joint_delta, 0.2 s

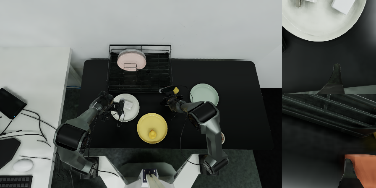R joints 31 127 -55 -93 17 104, 381 -153 27, 45 -5 -89, 22 -96 17, 34. L joints -20 103 -54 11 48 69, 281 227 132, 1 17 -98, -98 18 2, 60. Camera 30 40 1094, 34 -1 -94, -3 -100 0

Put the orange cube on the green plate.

R495455506628504362466 L500500500500500500501
